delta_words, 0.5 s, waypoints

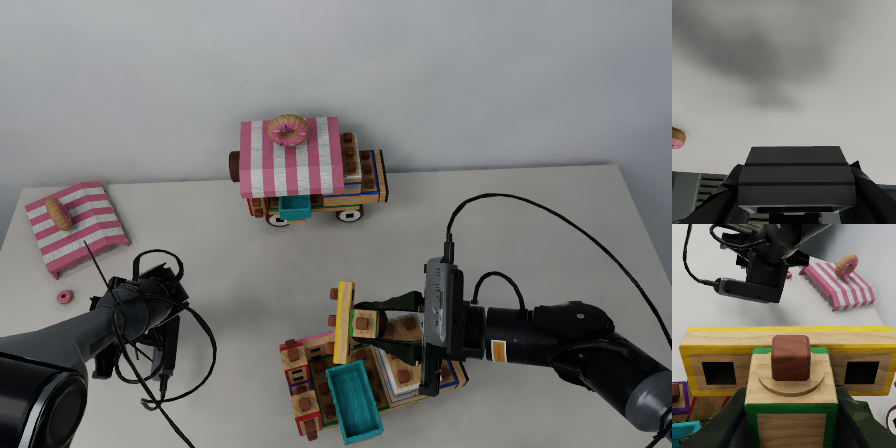R 44 571 224, -91 34 22, 7 -40 91, 31. L -370 742 268, -68 73 1, 5 6 -100, 38. Camera 800, 0 84 54, 100 0 0

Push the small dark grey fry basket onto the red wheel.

R down 1 tipaway 0 close 31 L right 63 up 89 away 31 tipaway 14 ccw 1 tipright 14 close 38
